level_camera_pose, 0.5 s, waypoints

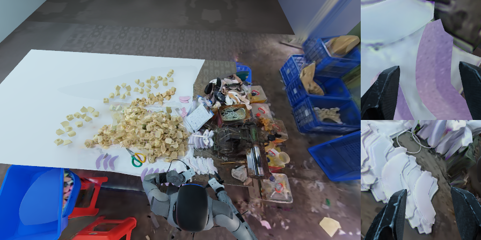R 218 994 114, -22 46 86, 78 -44 44, 38. L 53 1096 111, 37 90 23, 51 1 -86, 49. Camera 1109, 0 89 46, 100 0 0
R554749278478546586578456544038 L513774278537590523551501414049

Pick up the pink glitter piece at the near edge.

R548750281471540587562439549037 L513775277536591521551500414024
